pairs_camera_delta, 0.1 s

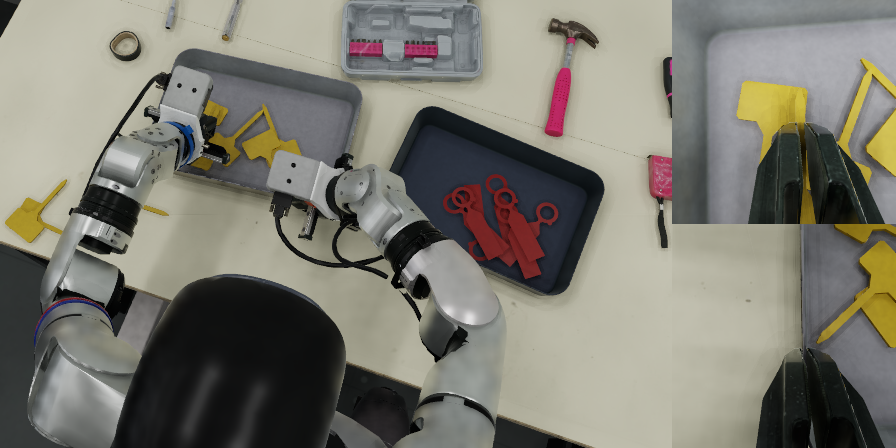R -54 -33 943, -59 1 81, 26 -95 19, 3. L -170 -138 980, 24 -36 90, 94 32 -12, 5. Camera 925, 0 -31 -95

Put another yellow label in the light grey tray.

R: position x=+0 y=+0 z=+0 grip=-3 | L: position x=+4 y=-3 z=+6 rotation rx=+1.2 ry=+0.2 rz=+0.3 grip=-5
